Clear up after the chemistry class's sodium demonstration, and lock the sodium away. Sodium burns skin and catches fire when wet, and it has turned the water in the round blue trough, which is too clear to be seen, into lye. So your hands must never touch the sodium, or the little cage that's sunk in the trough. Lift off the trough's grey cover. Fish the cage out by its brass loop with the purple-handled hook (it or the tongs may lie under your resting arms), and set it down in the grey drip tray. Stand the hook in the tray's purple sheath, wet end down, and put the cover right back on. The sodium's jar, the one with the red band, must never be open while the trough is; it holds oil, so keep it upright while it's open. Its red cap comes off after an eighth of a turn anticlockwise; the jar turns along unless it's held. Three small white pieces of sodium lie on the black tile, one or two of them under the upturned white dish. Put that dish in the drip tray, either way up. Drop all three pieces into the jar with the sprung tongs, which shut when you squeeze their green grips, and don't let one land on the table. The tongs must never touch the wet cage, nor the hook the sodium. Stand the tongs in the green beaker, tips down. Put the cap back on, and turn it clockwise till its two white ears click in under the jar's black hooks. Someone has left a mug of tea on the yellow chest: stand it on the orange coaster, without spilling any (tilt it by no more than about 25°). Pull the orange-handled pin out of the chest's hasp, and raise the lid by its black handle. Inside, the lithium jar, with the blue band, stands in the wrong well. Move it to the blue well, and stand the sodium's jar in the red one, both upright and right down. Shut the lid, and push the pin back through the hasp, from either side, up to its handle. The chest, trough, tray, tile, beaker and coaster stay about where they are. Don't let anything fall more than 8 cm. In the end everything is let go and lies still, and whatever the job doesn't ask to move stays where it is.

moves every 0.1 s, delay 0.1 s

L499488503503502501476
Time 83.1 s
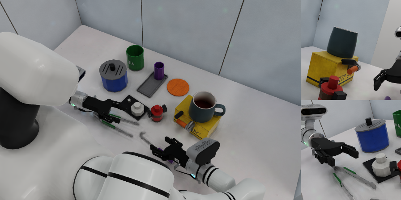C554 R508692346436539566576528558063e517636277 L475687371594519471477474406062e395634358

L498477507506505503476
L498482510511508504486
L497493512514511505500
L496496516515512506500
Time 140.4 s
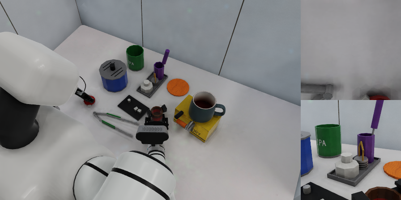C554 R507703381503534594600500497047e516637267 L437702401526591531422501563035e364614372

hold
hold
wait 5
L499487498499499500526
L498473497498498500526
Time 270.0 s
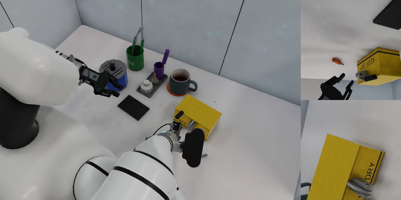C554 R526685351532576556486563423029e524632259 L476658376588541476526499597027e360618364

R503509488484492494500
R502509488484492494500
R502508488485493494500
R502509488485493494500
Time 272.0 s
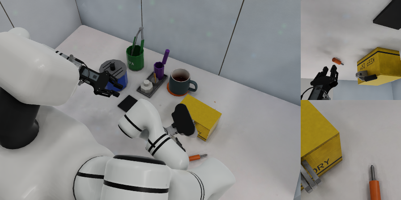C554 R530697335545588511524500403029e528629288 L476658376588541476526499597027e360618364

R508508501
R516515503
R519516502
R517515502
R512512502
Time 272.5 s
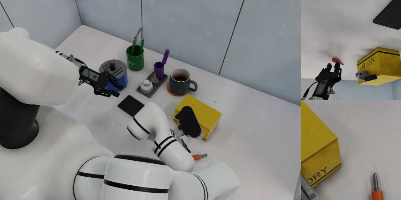C554 R536702336546588511524500403029e530628286 L476658376588541476526499597027e360618364

R508508501
R506507501
R506506501
R503503500500499500472
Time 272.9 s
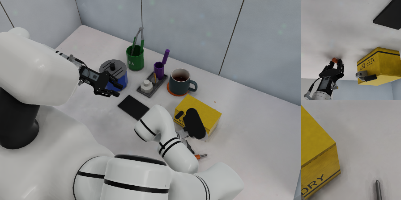C554 R540705337546588511524500403029e531627285 L476658376588541476526499597027e360618364

R501501500500499500472
R500501500500499500485
R500501500500500500486
R500501500500500500486
R500501500500500500486
R500493500
R499485499
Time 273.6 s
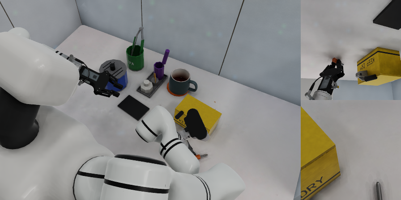C554 R541706337546588511524500403016e532627285 L476658376588541476526499597027e360618364

R500482500
R501482500
R501489501
R500497501
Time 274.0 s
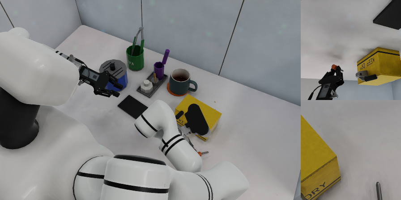C554 R540699337546588512524500403016e533626285 L476658376588541476526499597027e360618364

hold
hold
R501499500499494498490
R503499501499488495490
R505497503499485493490
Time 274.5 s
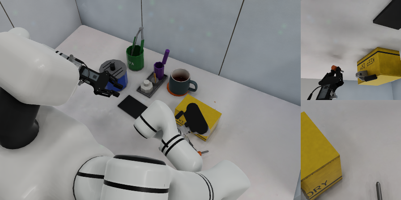C554 R540698337547587514530498405016e534625285 L476658376588541476526499597027e360618364

R506497503499484492490
R506497504499483492490
R506497503498483492490
R506496503499483492490
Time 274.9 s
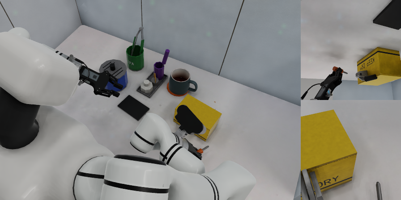C554 R542698338552582524552492415016e537623283 L476658376588541476526499597027e360618364

R506496504499483492490
R506497503499483492490
R506496503499482492490e506497483
R506496503499483492490e505498479
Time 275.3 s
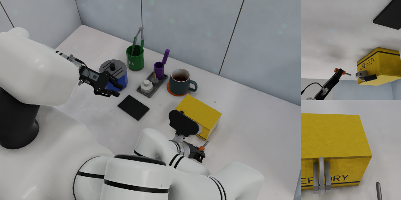C554 R544696340553576536571483432016e541620280 L476658376588541476526499597027e360618364

R505498501499484492490
R504498502498483492490
R506496503498483492490e506494477
R506496503499483492490e504495471
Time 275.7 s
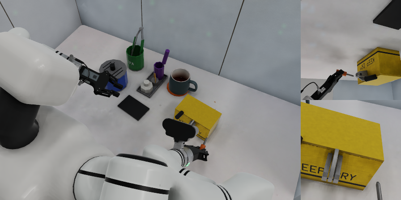C554 R546695341551571548584472453016e544617274 L476658376588541476526499597027e360618364

R505498499499484493490
R505498500498483492490
R506496503499482492490e506488477
R506496503499482492490e503490472
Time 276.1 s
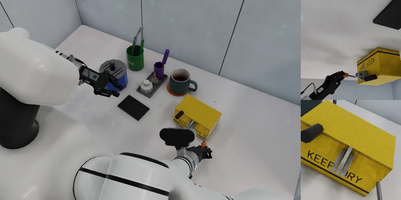C554 R547694343545567560589462476016e548613266 L476658376588541476526499597027e360618364

R506499498498484492490
R505498500498483492490
R505497502498482491490e504486481
R507496503498483491490e501488478
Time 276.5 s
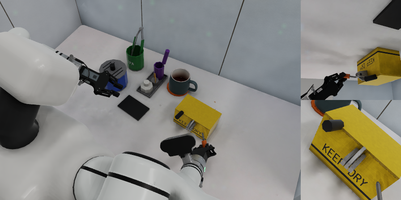C554 R548693344536563569587451500016e550607259 L476658376588541476526499597027e360618364

R504499498498484493490
R504498500498483492490
R506498501498482491490
R505497502498482492490e498491482
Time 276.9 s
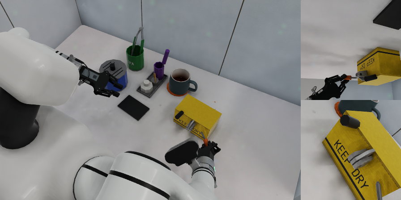C554 R550692345525561575578441522016e551602253 L476658376588541476526499597027e360618364

R505497501498482491490e495494480
R503502496497483492490
R502501498497482492490
R504497502499482491490
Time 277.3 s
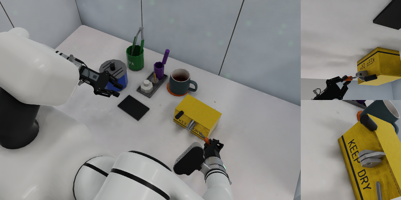C554 R551691346512561578562434542016e551598248 L476658376588541476526499597027e360618364

R503500500498482491490
R498500503498488493490
R497496508500494495490
R493499505
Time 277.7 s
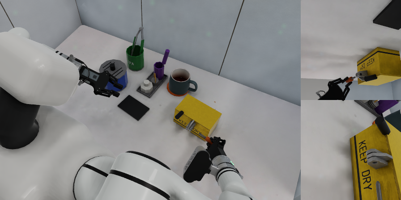C554 R552690347503562579546429554016e553595250 L476658376588541476526499597027e360618364

R493501503500498500490
R494500504
R495500505e496506496
R495500505500499500490e496507495
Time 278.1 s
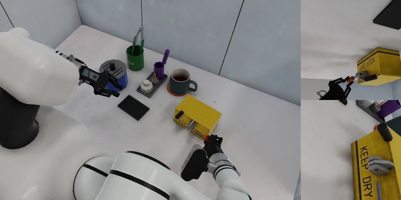C554 R550690349502561579544429554016e553596250 L476658376588541476526499597027e360618364

R494502500
R497501500
hold
hold
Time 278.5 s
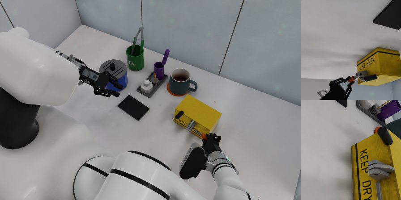C554 R549690350501562579544429555016e552598249 L476658376588541476526499597027e360618364

hold
R497500502
R495500503
R493500503
R493501503
R493501503
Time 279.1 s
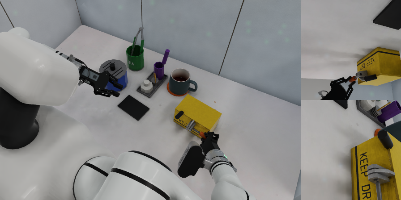C554 R548689351501561579543428555016e550600247 L476658376588541476526499597027e360618364

R492501503
R492500504
R493500505
R495499506e511491518
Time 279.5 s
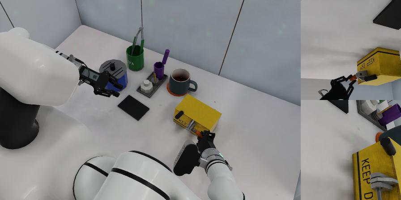C554 R545690352501561579544429555016e550601248 L476658376588541476526499597027e360618364

R495499506
R495499505
R497499503
R497499503
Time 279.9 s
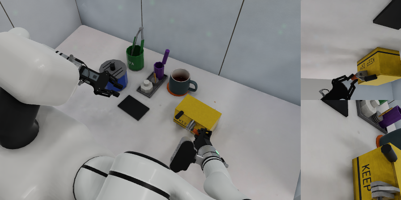C554 R543690354501562579544429555016e553599253 L476658376588541476526499597027e360618364

R497500503
R496500504
R497499503
R498499502
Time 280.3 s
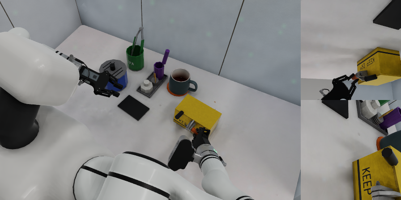C554 R541690355501562579544429555016e554599255 L476658376588541476526499597027e360618364

hold
hold
hold
R499500501499499500514
R499500501499499500511
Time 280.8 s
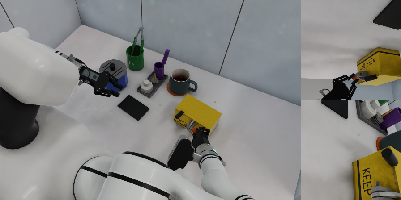C554 R541690355501562579544429555016e554599256 L476658376588541476526499597027e360618364

R499499501500500500508
hold
hold
hold
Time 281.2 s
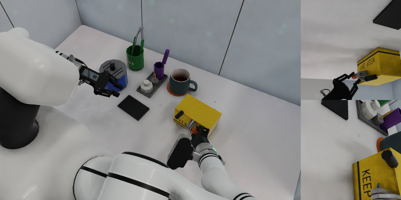C554 R541690356501562578544429555026e554598256 L476658376588541476526499597027e360618364

R500494491
R501488483
R506483473
R508479467
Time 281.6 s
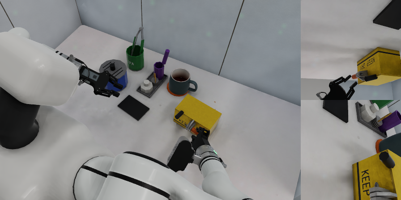C554 R541686352500562579544429555026e554595252 L476658376588541476526499597027e360618364

R510479460
R511479458e480476454
R507491471e486486472
R502502486498499497500
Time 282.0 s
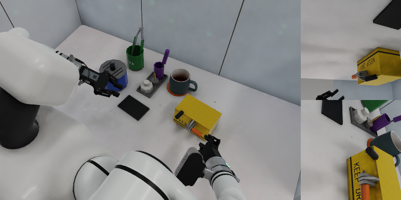C554 R544676339500561579545429554026e549586237 L476658376588541476526499597027e360618364

R500501498
hold
hold
hold
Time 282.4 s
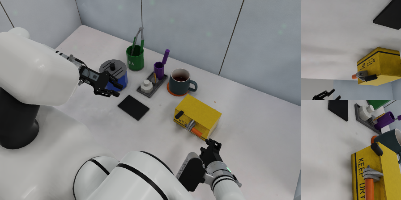C554 R544677337501562578543429555026e548586235 L476658376588541476526499597027e360618364

hold
hold
hold
hold
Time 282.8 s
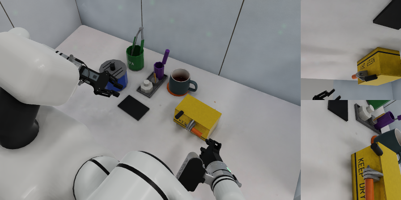C554 R544677337501562578544429555026e548586235 L476658376588541476526499597027e360618364

hold
hold
hold
hold
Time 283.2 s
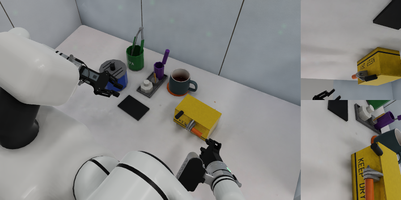C554 R544677337501562578544429555026e548586235 L476658376588541476526499597027e360618364

hold
hold
hold
hold
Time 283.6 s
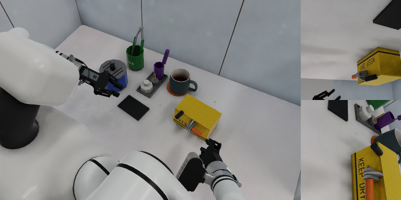C554 R544677337501562578544429555026e548586235 L476658376588541476526499597027e360618364

done
